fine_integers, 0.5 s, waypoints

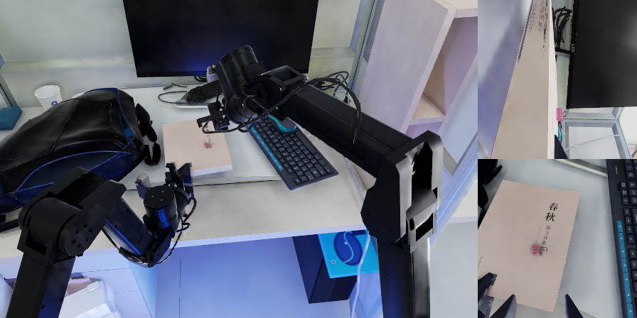R 490 -61 258, 67 24 -70, 33 -94 0, 35. L 489 42 106, 96 -28 -4, 5 3 100, 18. Camera -138 -10 735, 72 -9 -69, -12 -99 0
49007,-6121,25765,-27432,-4629,-11486,3483,48895,4207,10613,13331,10479,9522,1831

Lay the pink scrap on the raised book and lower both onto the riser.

49008,-6114,25775,-27426,-4630,-11486,3478,48529,4385,8971,13570,10664,9410,0
